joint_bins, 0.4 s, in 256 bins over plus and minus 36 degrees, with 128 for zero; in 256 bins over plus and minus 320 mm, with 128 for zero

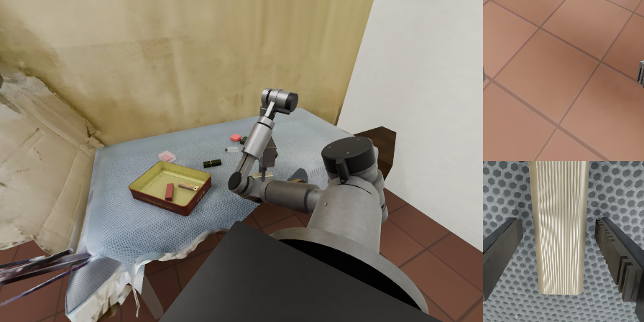R joints 152 -75 -35 -100 -63 132 47, 368 -632 17, 0 0 -100, -61 79 0, 44. L joints -79 -88 103 -100 17 44 -21, 589 396 -228, 73 2 -69, 2 -100 -1, 92. Torso joints 400. Base. Head -59 35. Camera 109 -47 536, 42 -70 -58, -86 -52 0

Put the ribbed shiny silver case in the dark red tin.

128 128 128 128 128 128 129 0 128 128 128 128 128 128 128 255 128 128 128 128 128 128
